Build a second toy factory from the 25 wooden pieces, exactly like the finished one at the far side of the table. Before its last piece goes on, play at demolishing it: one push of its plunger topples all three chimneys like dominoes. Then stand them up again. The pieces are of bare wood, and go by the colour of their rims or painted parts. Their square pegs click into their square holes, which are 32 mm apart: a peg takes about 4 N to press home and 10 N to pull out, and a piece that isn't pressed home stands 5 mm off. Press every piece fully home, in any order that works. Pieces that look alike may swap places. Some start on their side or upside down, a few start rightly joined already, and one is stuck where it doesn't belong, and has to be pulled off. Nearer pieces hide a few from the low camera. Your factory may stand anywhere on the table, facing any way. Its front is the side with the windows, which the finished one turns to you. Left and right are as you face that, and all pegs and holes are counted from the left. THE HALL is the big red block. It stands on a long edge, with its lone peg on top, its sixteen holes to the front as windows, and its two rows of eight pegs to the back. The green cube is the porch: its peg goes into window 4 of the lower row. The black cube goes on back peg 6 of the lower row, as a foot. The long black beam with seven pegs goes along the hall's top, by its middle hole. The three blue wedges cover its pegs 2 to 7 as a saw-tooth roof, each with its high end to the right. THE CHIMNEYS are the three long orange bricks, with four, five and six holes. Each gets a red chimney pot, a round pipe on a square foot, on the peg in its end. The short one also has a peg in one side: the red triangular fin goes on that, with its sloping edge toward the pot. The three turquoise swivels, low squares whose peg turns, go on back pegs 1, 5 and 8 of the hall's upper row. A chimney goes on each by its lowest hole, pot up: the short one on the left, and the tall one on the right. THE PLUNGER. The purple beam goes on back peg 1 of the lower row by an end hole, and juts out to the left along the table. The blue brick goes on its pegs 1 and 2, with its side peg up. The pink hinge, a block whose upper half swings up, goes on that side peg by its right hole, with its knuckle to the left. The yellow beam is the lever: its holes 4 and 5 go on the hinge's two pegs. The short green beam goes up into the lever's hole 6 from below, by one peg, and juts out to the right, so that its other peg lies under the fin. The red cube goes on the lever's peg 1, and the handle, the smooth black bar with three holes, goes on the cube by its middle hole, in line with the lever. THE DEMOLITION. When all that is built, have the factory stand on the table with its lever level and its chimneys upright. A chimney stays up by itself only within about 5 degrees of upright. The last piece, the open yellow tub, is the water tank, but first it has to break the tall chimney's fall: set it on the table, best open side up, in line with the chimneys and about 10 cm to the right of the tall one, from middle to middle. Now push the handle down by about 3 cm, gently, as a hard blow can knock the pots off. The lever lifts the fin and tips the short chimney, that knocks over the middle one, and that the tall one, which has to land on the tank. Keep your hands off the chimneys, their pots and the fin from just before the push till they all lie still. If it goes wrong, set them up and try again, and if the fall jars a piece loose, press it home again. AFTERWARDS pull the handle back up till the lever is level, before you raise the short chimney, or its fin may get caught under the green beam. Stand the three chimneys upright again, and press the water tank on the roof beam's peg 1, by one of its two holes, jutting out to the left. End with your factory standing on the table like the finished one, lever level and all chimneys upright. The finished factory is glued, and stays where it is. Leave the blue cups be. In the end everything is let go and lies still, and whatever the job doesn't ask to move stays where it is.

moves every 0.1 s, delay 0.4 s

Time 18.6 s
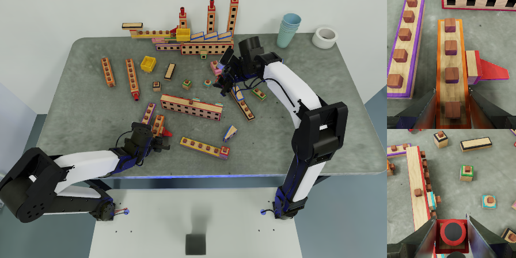C561 R518665393440573532545498589031 L460702355516570570598499479032

R487491502483506512490 L520465516513513493490
R487491501482506512490 L522465518515514492490
R487491501482506513490 L523467518516514491490
R487491500482506513490 L523467517516514491490
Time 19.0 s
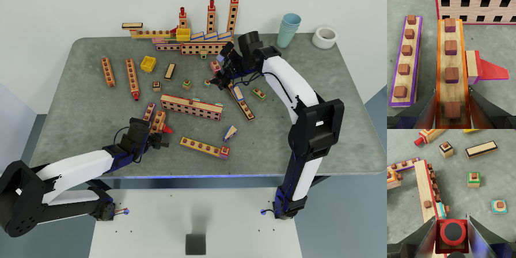C561 R514662394434571525548514586031 L461694356521567571596498473032

R486491501482506513490 L522468516515515491490
R486490502482506512490 L522468516515515492490
R486491502482506512490 L523466516516515491490
R487491502482506513490 L523465515517515491490
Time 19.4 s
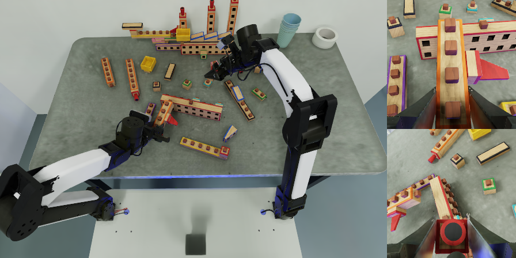C561 R509657395425564517550538577031 L468685362538553575591495458032

R486490502483506513490 L522465515516514491490
R486490503485506511490 L520467513515513492490
R490493503489504508490 L515474509512510494490
R487496501489503508490 L509483505507505496490
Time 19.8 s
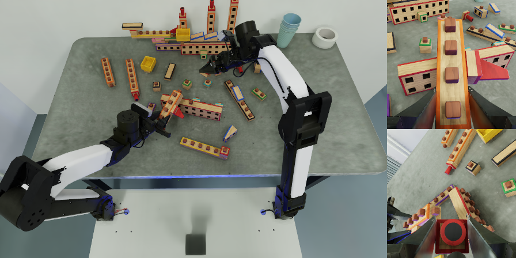C561 R505653396418556511549558565031 L474678366553540574583494444032

R486497499488504509490 L504489502504502498490
R486498499489503508490 L502491502503501498490
R491499499494502504490 L502492502503501498490
R494500499 L502492501503501499490
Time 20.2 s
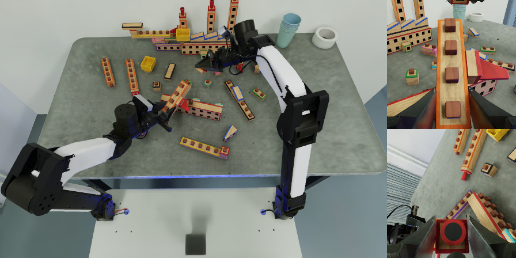C561 R501649396412547507544575549031 L480670371567525570573497431032

R496503498 L503493501
R496503498 L502494501
R497503498 L501496500
R497504499 L501498500
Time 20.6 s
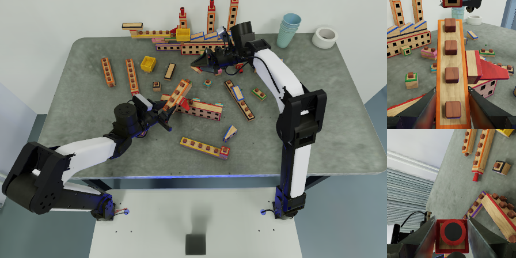C561 R497648396408540506539584538031 L480669371568523570572497430032

R497504499
R496504499
R496504499
R497504499
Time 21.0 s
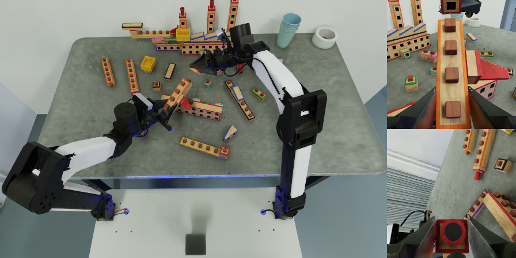C561 R496648395408539505538585537031 L481667372569521570571498430032

R498504500
R497504500
R497505500
R497505499
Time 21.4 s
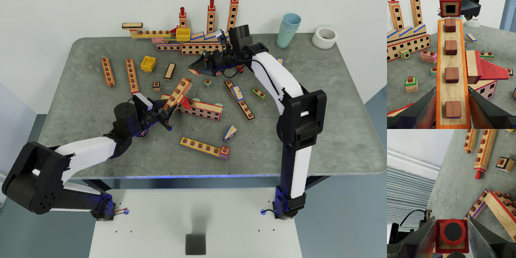C561 R495649394408539505538585537031 L481667372569521569571498430032

R498504500
R498503501
R499502502
R499503502
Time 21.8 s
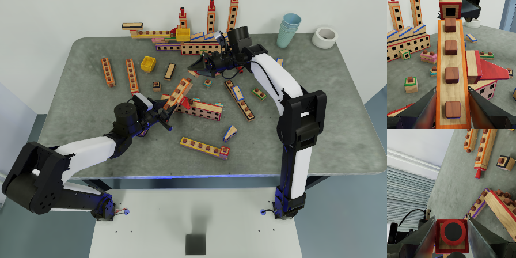C561 R495650393408539505538585537031 L481667372569521569571498430032

R499503501
R499502501
R499502501
hold
hold
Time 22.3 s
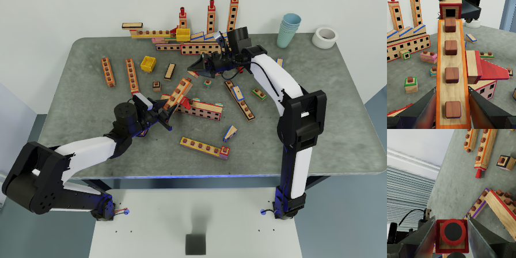C561 R494650393408539505538585537031 L481667372569521569571498430032

hold
hold
R500501500
R500502499
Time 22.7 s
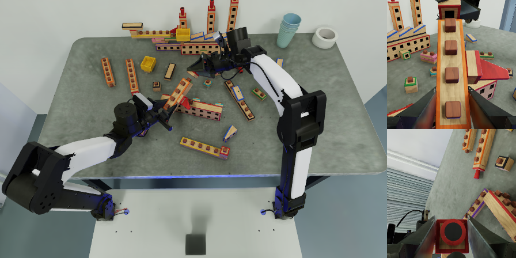C561 R494650393408540506539584537031 L481667372569521569571498430032

R499502498
R499502498
R499500498
R499500499500499501490
R499500499
R499501498
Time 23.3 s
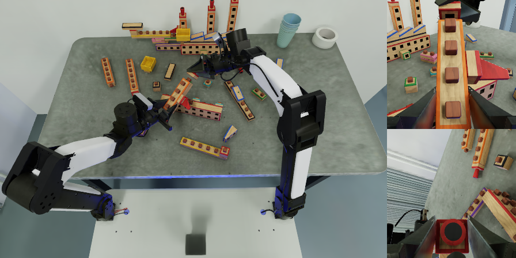C561 R494651393409540506539584537031 L481667372569521569571498430032

R498502497
R498501497
R498499498
R499498498
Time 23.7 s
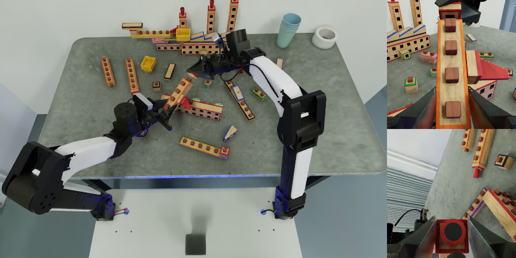C561 R494652393408540506539584537031 L481667372569521569571498430032

R500498498
R500498499
R499499498
R498500498
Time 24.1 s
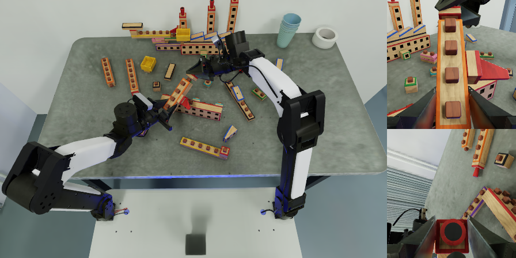C561 R493653392408540505539584537031 L481667372569521569571498430032

R498500497
R498501497
R497501496
R496501496
R497501496
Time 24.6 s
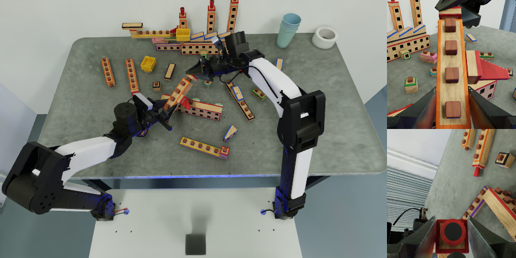C561 R493653392408539505538584537031 L481667372569521569571498430032

R498502497
R498502497
R498501497
R499501498
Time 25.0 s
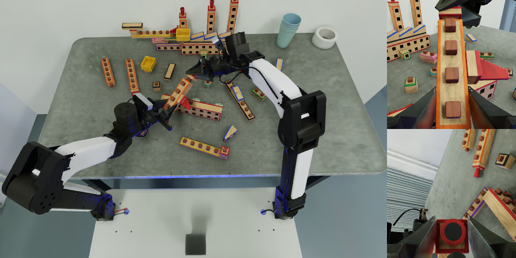C561 R493653392408539506538584538031 L481667372569521569571499430032

R499501498
R499501498
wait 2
R498502497499499500490 L500497501501500499490
R497502496 L500494501
R496503495499498500490 L500495501
R494504494 L500495501
R493504492498497500490 L501492502503500498490
R493504491497497500490 L501490502504500498490
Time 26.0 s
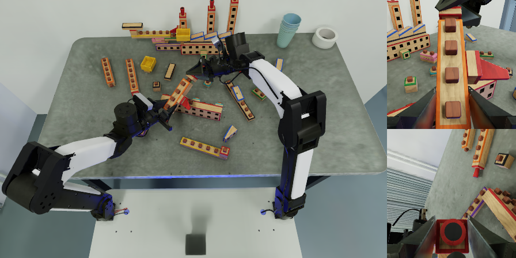C561 R493653392408539506539584537031 L481667371569521569571498430032

R492505489497496500490 L502487502505500497490
R491505488496496500490 L502485503505500497490
R490506487497496501490 L502484503505500497490
R490506486497496501490 L502483503505500497490
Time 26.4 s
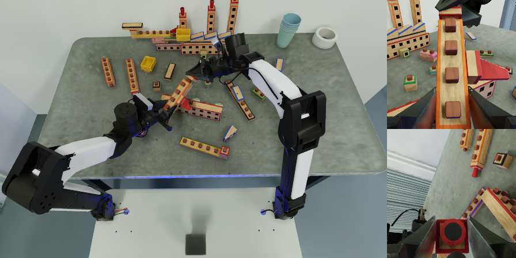C561 R493654392409540507540584537031 L481668371569522569571498430032

R489506485496495501490 L502481504506500496490
R488507483494494501490 L502478504507500496490
R500500500500500500490 L500500500500500500490
hold
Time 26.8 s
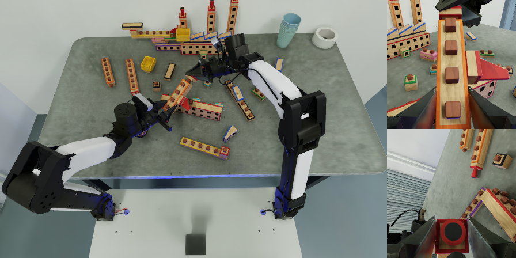C561 R493654392409540508540584538031 L481668371569522569571498430032

R499501499 L500498500
R499501498 L501497501
R499501498 L501497501
R501499501 L503494502
R503496503 L505490503503499498490
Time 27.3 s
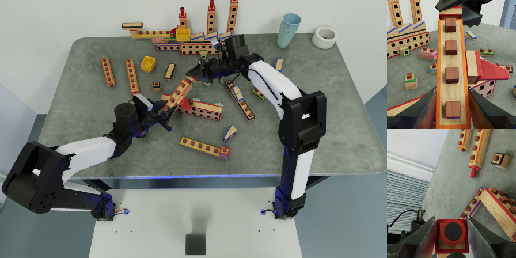C561 R493655392409541508541584537031 L481669371569523569571498430032

R505494505 L504491503503499498490
R507495508 L502493503
R510492511500499500490 L501496501
R512489513499499501490 L501498500
R514489513
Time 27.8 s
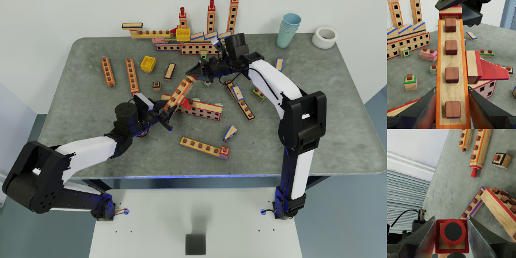C561 R493654391409541507540584537031 L481668372568522570572498430032

R511493510500500501490
R506497507
R504500505
R503500505
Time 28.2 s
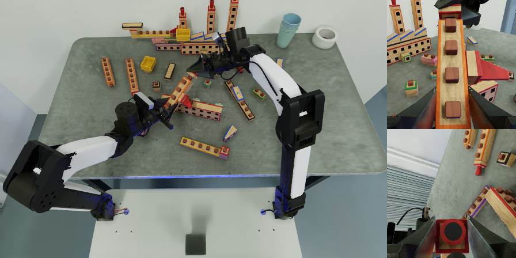C561 R494650393408540503538585536031 L482666372569519570572499430032

R502500504
R501500503503502500490
R501500503503502500490
R502498505503502500490
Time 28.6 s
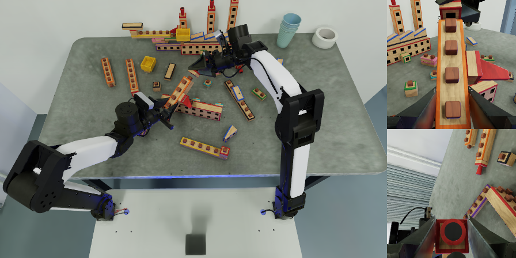C561 R495650393408539501537586534031 L482666372569519570572499430032

R502499506503502499490
R502500505502502499490
R502500505502502499490
R502501505502503500490
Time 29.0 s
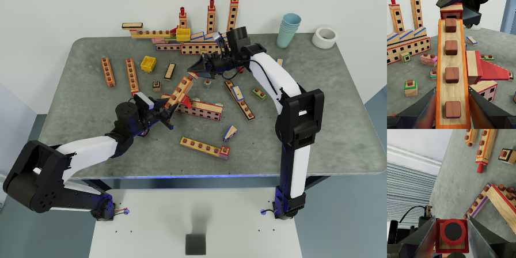C561 R494651392408539501537586534031 L482666372569520570572499430032

R502501505502503500490
R502500505503502499490
R501500504503502499490 L500498501
R502500504502502499490 L500498501
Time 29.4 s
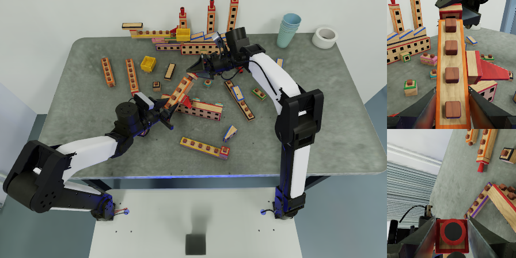C561 R494651392408539500537586535031 L482666372569520570572498430032

R502499504 L500498501
R502499504 L500498501
R502499504 L500498501
R502499504 L500498501
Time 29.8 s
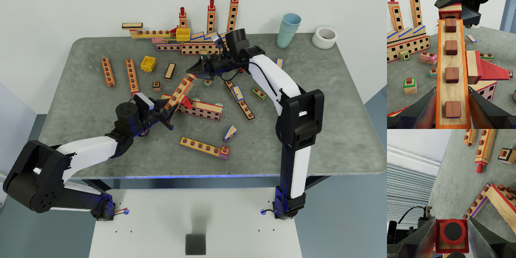C561 R493652392408539501537586535031 L482667372569521570572498430032

R502499504 L500498501
R502499504 L500498501
R502500503
R502500502
R502500502
R502500502
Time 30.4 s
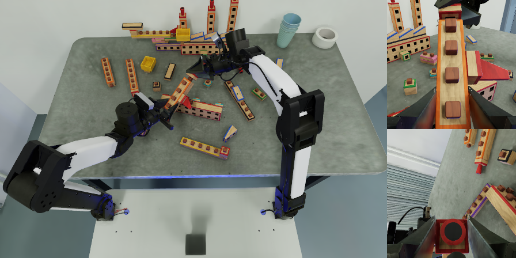C561 R493652392408539502538586535031 L482666372569520570572498430032

R502500502
R501500502
R501500502
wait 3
R501498501
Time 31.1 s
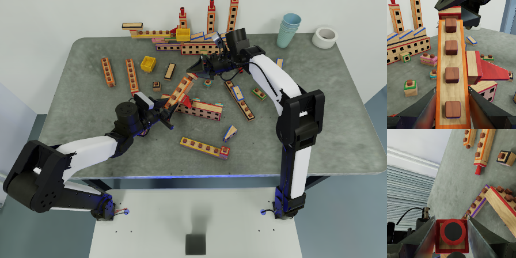C561 R494652392408540503538585535031 L482666372569519570572498430032

R503496503
R503497502
R501500499501499501490
R498500497
R498499497
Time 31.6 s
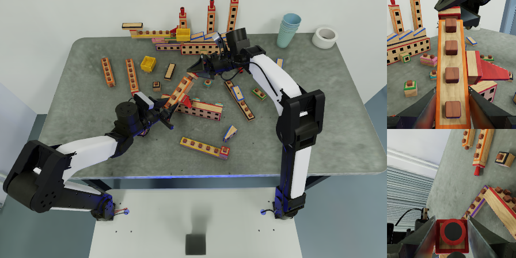C561 R494651393408540504539585535031 L482666372569519570571498430032

R497497497502498501490
R497498496
R497499495503499501490
R497499496
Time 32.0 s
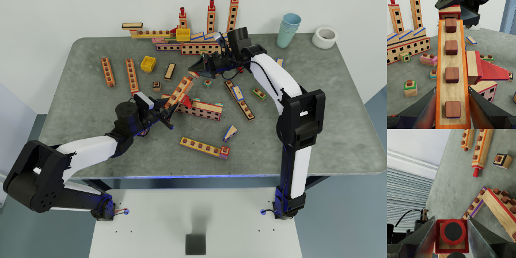C561 R495651394408540505539585535031 L482666372569520570571498430032

R497498498
R498499499
R499500498
R498501497
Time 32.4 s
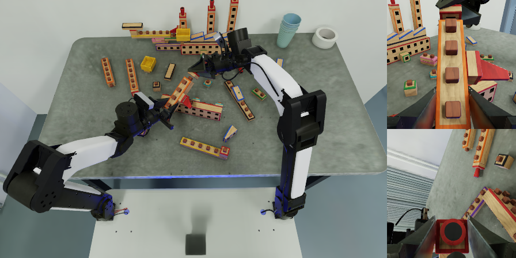C561 R495651393408539505538585537031 L482666372569520570571498430032

R497501498
R497501498
R498502498
R498502498
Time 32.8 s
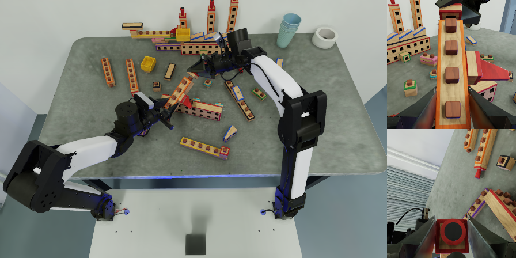C561 R494651392408539505538584538031 L482666372569520570571498430032

R497501497
R498501498
hold
hold
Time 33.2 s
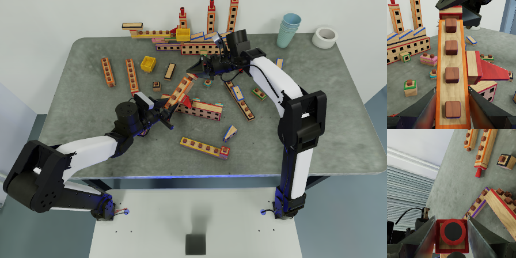C561 R493651392408539505538584538031 L482666372569520570571498430032

hold
R498501498499499500490 L500498500
R496503496 L500496500501500500490
R497503495 L501496500
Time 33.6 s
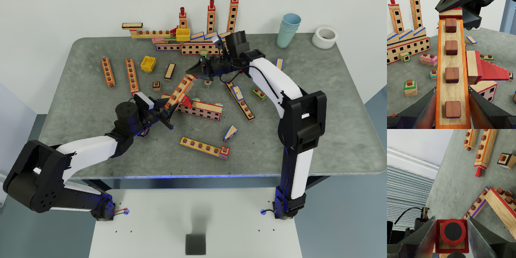C561 R493652391408539505538584538031 L482666372569520570571498430032

R497503495498498500490 L501494501502500499490
R496503494498498500490 L502491501503501498490
R495503493497497500490 L502489502504501498490
R495505493497497501490 L502487502505500497490
R495506492497497501490 L502487502505500497490
R495507491497498500490 L502486502505500497490
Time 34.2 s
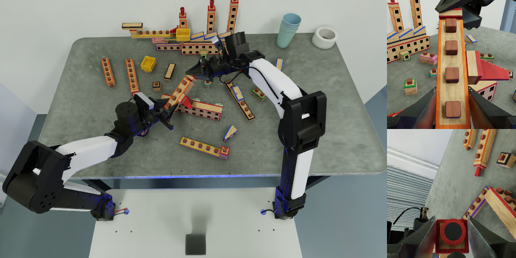C561 R493652391408539505538584538031 L482666372569520570571498430032

R495507490496498500490 L503484503505501497490
R494507489495497500490 L503481503506500496490
R493508489495496500490 L503479503507500496490
R492508488495496500490 L503477504508500496490
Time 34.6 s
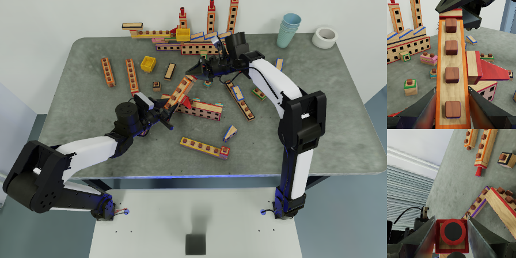C561 R493652391408539505537584538031 L482666372569520570571499430032

R492510486494496499490 L503476504508500495490
R492511485493496499490 L503474504509501495490
R491512484492496499490 L503472504510501495490
R490512483492495500490 L504470504510501494490
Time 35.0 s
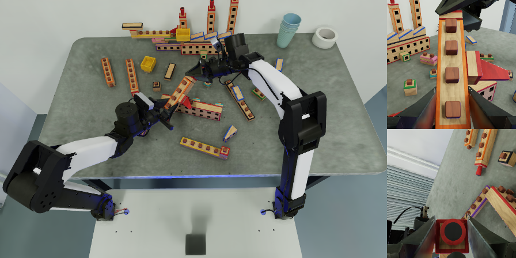C561 R492653390408539505537585538031 L482666372569520570571499430032

R489513482492495500490 L504471504510501494490
R500500500500500500490 L500500500500500500490
R500500500 L500500500
R499501498 L501497500
R498502498 L501497500
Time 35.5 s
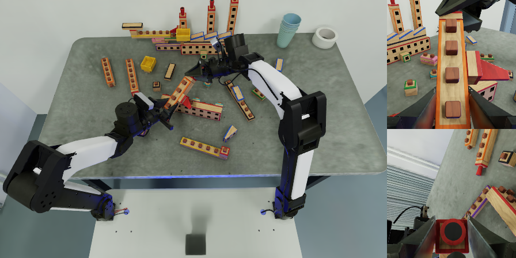C561 R492653390408538505537585538031 L482666372569520570571499430032

R499502498 L501497501
R500500500500500500490 L500498500500500500490
R501498502501500500490 L500500500
R501497503502501500490 L500502499499500500490
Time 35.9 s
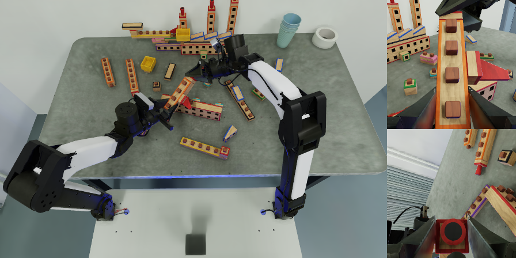C561 R492654390408539505538585537031 L482667372569520570571499430032

R501496504 L500503499498500501490
R501496504 L500507499497500501490
R501497503 L499510498496500502490
R501498503 L499511498496500502490
R501498503 L499511497496500502490
R501498503 L499511497496500502490
R501498503 L499511497496500502490
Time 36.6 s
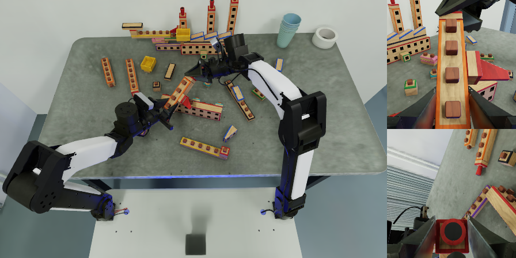C561 R492653390408539505538585538031 L482666372569520570571499430032

R501498503 L499511497496500502490
R501498503 L499511497496500502490
R501498503 L499510498496501502490
R501498503 L500509498497501502490
R500500500500500500490 L500500500500500500490
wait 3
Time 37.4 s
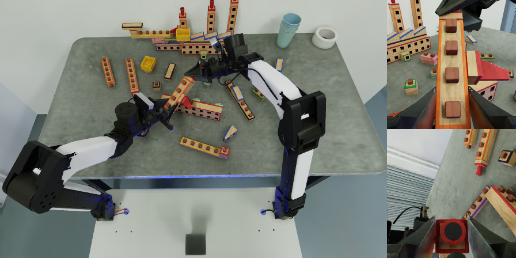C561 R492653390408539505538585538031 L482666372569520570572499430032

R500500500500500500524 L486506498497497502490
R500500500500500500524 L472511497494494504490
R502500502500501500520 L469513498493493504490
R507499496 L471502500497493502490
R514496493 L469499500498493502490
R520494494498500499500 L466498500499493502490
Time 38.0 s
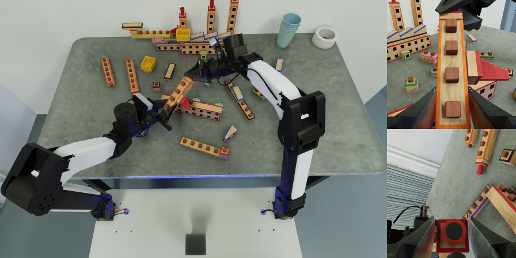C561 R492653390408539505538584538042 L479669371567525570573498431032

R522494494498501499500 L467499500498494503490
R522494493498502498500 L467500500498494503490
R524494493497502498500 L467500499498494503490
R515500494497501499500 L479495501501496501490
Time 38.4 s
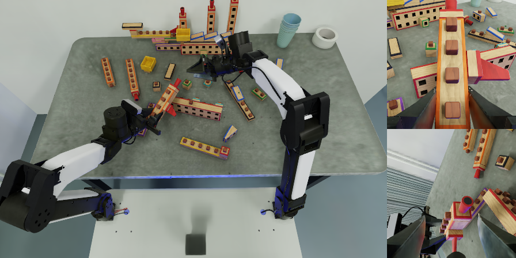C561 R496651391408539507538584539054 L465677368557538573580494440032

R516500495497503499500 L479494502501497502490
R520496494497504498500 L474495502500496502490
R527493496497506497500 L466498502499494504490
R518498496497504497500 L479493504502497502490
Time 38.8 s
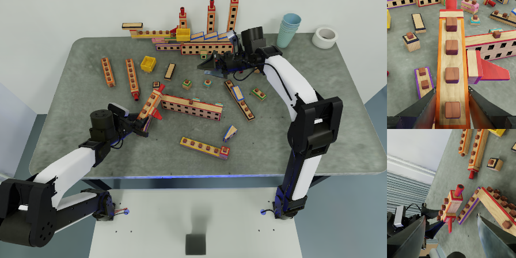C561 R505647391409540511542583538054 L452682366547548574586493449032

R518498496498505497500 L479493504502497503490
R523496496498507497500 L474494504501496503490
R530494497498509496500 L466498504500494504490
R519499497497506497500 L478494505502497503490
